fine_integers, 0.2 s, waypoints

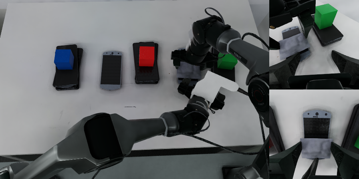R 371 -191 31, 7 0 -100, -9 -100 0, 81. L 292 -226 23, 66 -35 -66, -48 -88 -1, 93. Camera -13 11 728, 40 -2 -92, -2 -100 1
37143,-19052,3150,31360,-1445,1106,8136,29199,-22601,2327,26104,-6725,11903,9296

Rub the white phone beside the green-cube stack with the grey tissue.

36765,-19067,2310,31263,-1440,986,7736,28743,-22367,541,26432,-6607,11488,9380
